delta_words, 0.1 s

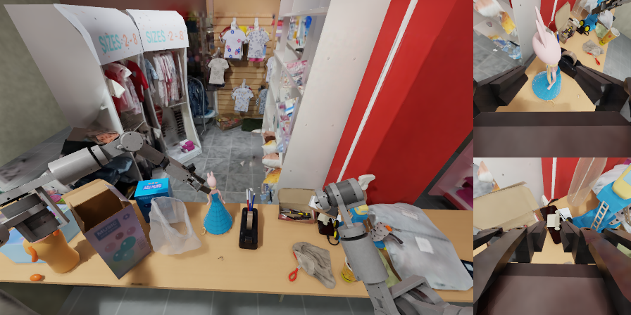R 375 663 530, 41 77 49, 82 -6 -58, 23. L -129 587 600, 68 73 12, 41 -24 -88, 73. Base. Camera 814, 0 58 81, 100 0 0

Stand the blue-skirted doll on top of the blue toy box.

R open 1 L right 7 down 6 away 1 tipaway 0 open 1 B500500500
